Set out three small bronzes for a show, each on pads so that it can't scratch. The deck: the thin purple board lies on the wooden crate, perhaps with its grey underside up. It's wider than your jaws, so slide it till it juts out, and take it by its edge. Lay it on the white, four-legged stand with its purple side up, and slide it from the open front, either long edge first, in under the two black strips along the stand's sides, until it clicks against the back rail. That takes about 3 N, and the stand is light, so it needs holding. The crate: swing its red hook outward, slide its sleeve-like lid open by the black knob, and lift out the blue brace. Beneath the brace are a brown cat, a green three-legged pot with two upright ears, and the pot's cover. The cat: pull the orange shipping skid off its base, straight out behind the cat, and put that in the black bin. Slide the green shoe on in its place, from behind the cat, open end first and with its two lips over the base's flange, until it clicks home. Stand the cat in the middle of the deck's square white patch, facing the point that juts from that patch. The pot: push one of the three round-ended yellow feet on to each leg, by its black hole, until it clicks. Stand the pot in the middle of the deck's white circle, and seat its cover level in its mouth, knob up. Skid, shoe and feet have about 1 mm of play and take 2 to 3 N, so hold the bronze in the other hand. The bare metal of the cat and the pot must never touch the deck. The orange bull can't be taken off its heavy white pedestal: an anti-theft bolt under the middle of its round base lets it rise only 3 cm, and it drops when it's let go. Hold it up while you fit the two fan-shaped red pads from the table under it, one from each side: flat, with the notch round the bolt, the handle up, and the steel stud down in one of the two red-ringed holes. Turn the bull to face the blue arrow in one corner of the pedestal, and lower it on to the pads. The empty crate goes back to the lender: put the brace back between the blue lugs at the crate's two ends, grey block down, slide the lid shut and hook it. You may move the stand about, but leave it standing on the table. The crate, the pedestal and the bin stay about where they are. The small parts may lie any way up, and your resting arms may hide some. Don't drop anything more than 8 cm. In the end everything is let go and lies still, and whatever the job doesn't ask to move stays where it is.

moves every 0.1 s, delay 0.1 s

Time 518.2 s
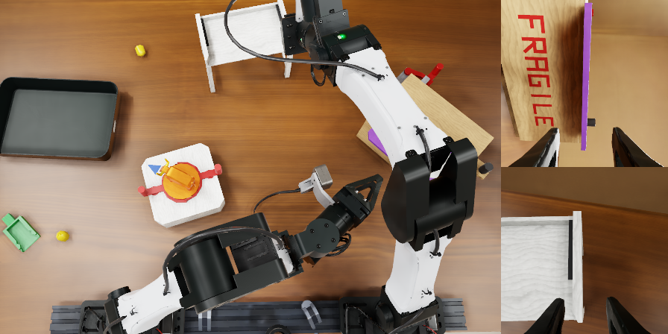C573 R523678377485571569598500520030 L563696301572503569501400504037

R496502501 L502501500
hold
hold
hold
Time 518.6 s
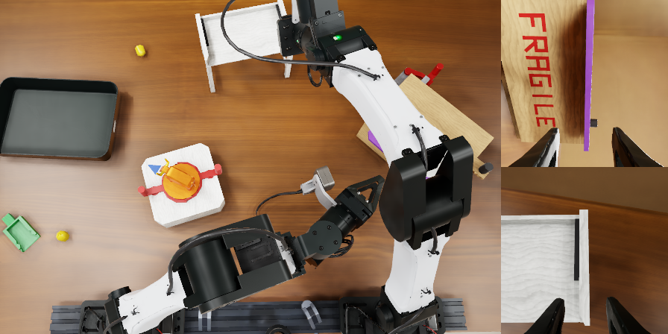C573 R522679377485571569598501521030 L563697301571503570501400503037

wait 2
R505502504 L501502507500499501500
R509505508500502500500 L501503514500497501500
R509510513 L507502520501497501500
R506514516 L512503522501497501500
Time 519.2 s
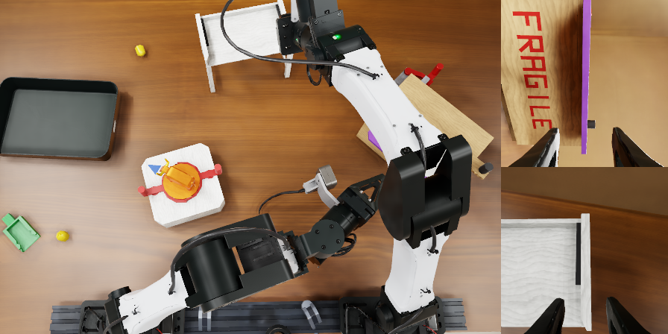C573 R521679378484570569598501522030 L565696302571502570500400502037

R507517518 L516503524
R508518519 L517503522501500501500
R510511514 L511502516
R510509513 L507503515
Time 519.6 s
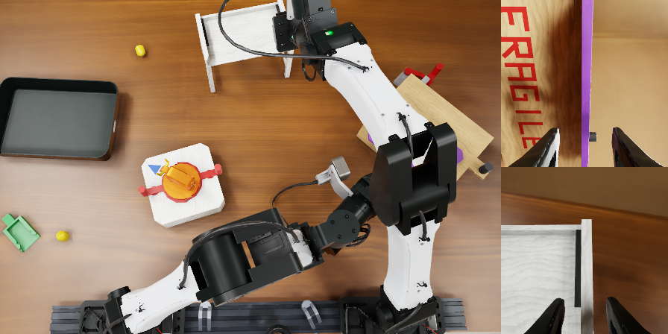C573 R520685383484571569598501522030 L571697307570500572500400501037

R509507513 L508503515
R509506511 L506503513
R510509509 L505503513
R510508509 L506503512
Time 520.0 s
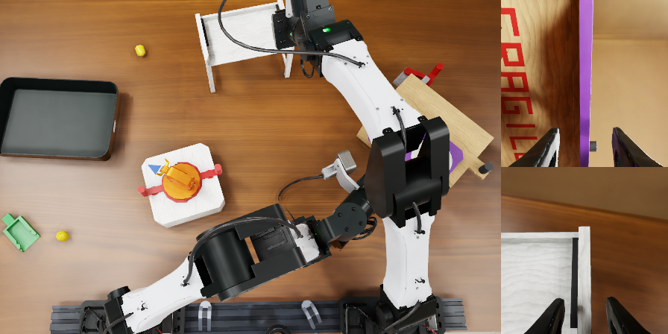C573 R519687386484570569598501522030 L574696310569500572500400500037

R509507510 L506504513
R510506508 L503503510
R507504504 L501503506
R505501502 L501503503499501501500
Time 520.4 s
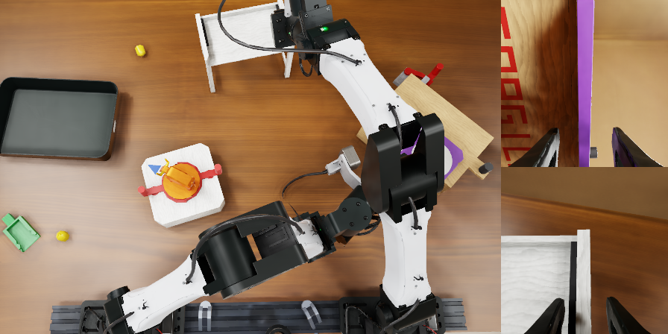C573 R519689388484571569598501522030 L576696312569500572500400500037

R503500501 L501502501
R500500500500500500500 L501502499500501500500
R501502499 L501502500
R503502500 L500503502
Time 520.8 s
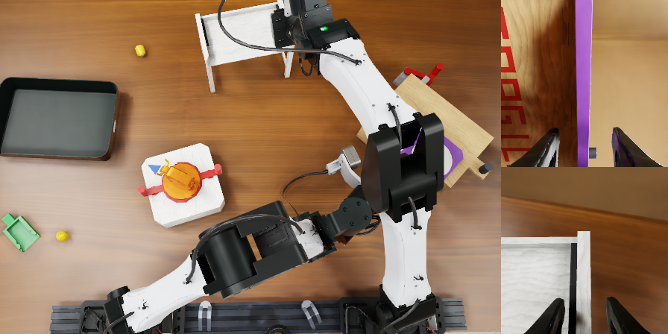C573 R519689388484570569598501522030 L576696312569500572500400500037

R504502500 L499502502
R504502500 L499501502
R504502500 L499500503
R504502500 L499500503
R504502500 L499500502
R503502499
R502502499
R501502499
R501502499
R501502499
R501502499
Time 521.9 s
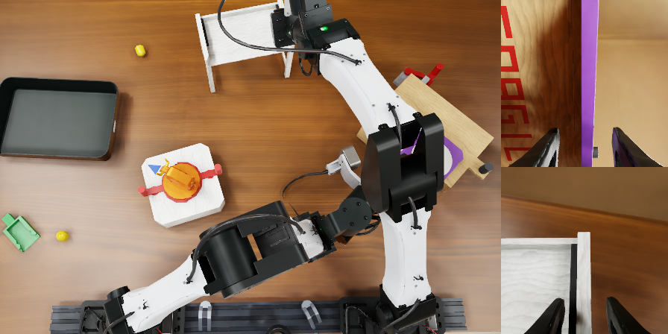C573 R519689388484570569598501522030 L576697312570500572500400500037

R501502499
R500502499
R500502499
R500502499
R500502499
hold
R501502499
R501502499
R500502499
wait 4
R500500500500500500470 L500500500500500500464
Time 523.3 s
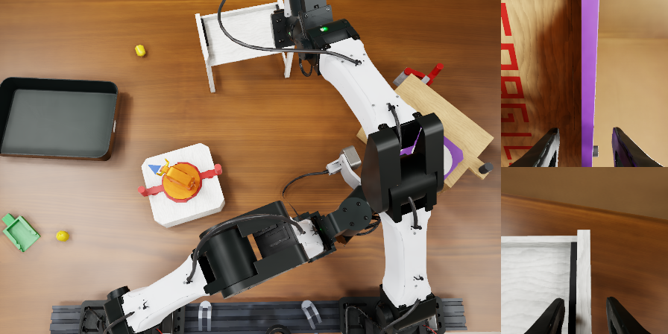C573 R519689388484570569598501522030 L577697312570500571500400500037

R500500500500500500470 L500500500500500500464
R500500500500500500491 L500501500500499500489
R500500500500500500491 L500501500500500500495
R500499500500500500491 L500500500500500500495
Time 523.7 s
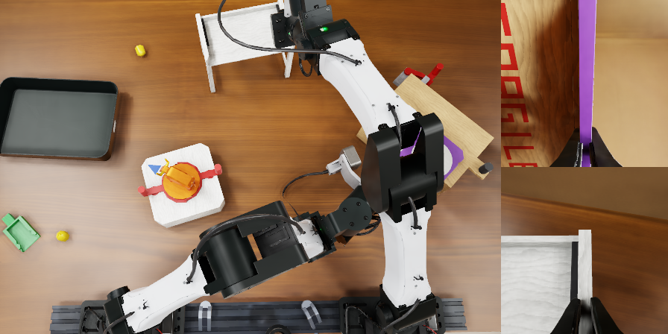C573 R519689388484570569598501522010 L577697312570500571500400500007

L500501500500500500495
L500491500500500499495
L500483500501500498495
L500477500501500497495
L500472500501500496495
L500469500502500495495
L499466500502499494495
L499466500502500494495
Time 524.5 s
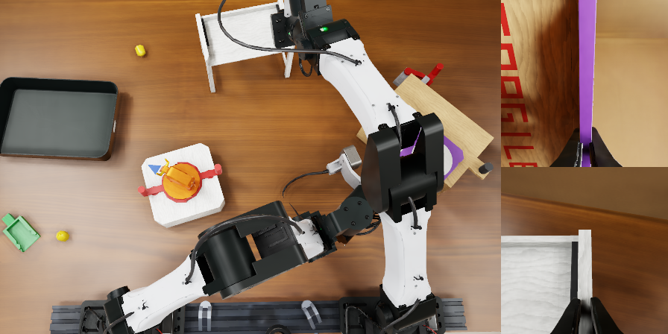C573 R519689388484570569598501522010 L577696312570501571501400501007

L499469500502499495495
L499475500501499497495
L499477500
L498472501501499497495
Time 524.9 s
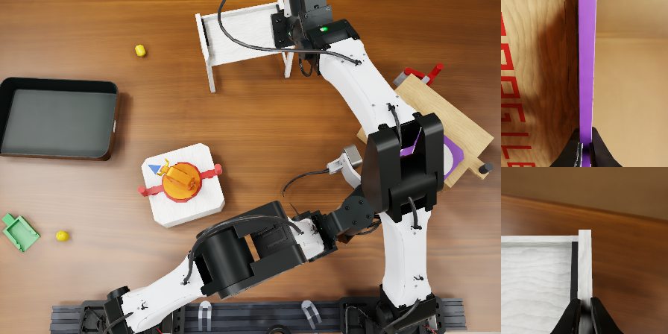C573 R519689388484570569598501522010 L577696312570502571502400501007

L498471501501499497495
L498472501501499496495
L498473500502499495495
L498473500502499495495
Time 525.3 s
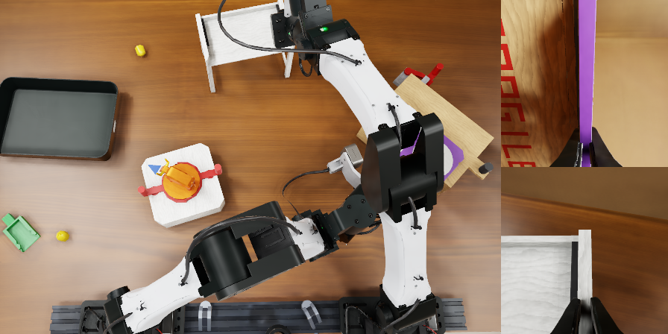C573 R519689388484570569598501522010 L577696312570504571504400502007

L498473501502499495495
L498473501502499495495
L498477501502499496495
L498487500
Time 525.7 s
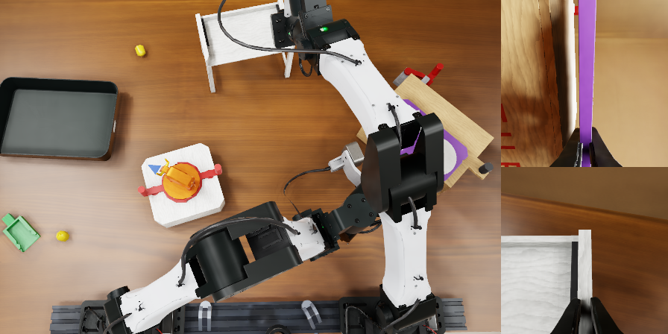C573 R519689388484570569598501522010 L577691312570501571501400501007

L499497500
L499502500
L499502500
L499502501
hold
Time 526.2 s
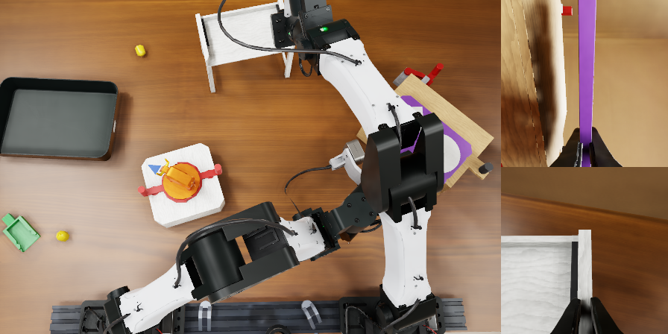C573 R519689388484570569598501522010 L577689312570500571500400500007

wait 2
R500502500 L490499503499497499495
R500504501 L480496506498494498495
R500504500 L468493505498490499495
R500505500 L460486507498487497495
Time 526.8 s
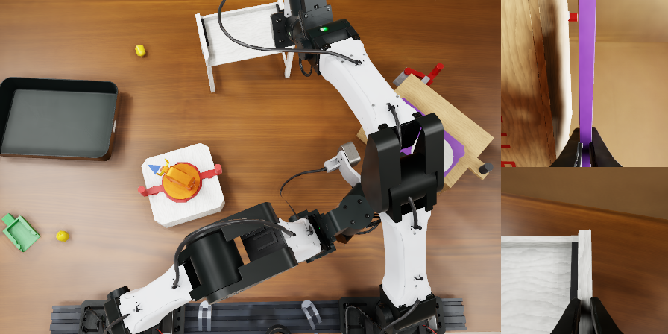C573 R519689388484570569598501522010 L573690312568502573501400501007

R500505500 L468485507498489497495
R500505500 L466488509498488497495
R500505500 L461491509497487497495
R500505500 L455493509496485498495
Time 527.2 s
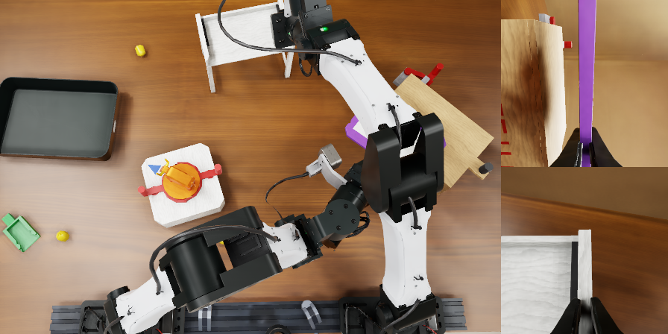C573 R519689388484570569598501522010 L563686312560502580501400501007

R500505500 L452492511496484498495
R500505500 L452493513496483498495
R500505499 L453497513496483499495
R500505499 L453500514496482499495
